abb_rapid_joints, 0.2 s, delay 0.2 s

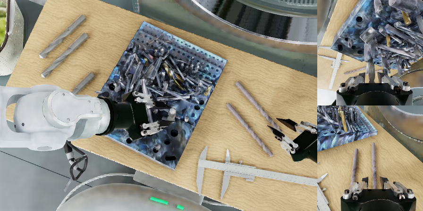R joints 32 28 -108 101 67 1 -10, 447 -171 272, 36 61 -71, 86 -51 0, 27. L joints 151 19 -87 -131 108 -20 10, 363 67 382, 37 -59 -72, 84 54 0, 28. Camera 202 34 1221, 20 7 -98, 34 -94 0
T_ROB_R: MoveAbsJ [32.3,27.9,-108.2,101.2,67.1,0.8,-10.1], vmax, fine, tool0;
T_ROB_R: g_MoveTo 26.9;
T_ROB_L: MoveAbsJ [150.8,19.3,-87.3,-130.5,107.9,-20.3,9.9], vmax, fine, tool0;
T_ROB_L: g_MoveTo 28.4;

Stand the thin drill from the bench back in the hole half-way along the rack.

T_ROB_R: MoveAbsJ [30.6,30.0,-107.6,99.6,68.1,1.7,-9.0], vmax, fine, tool0;
T_ROB_R: g_MoveTo 26.7;
T_ROB_L: MoveAbsJ [150.8,19.3,-87.3,-130.5,108.0,-20.2,9.9], vmax, fine, tool0;
T_ROB_L: g_MoveTo 28.5;
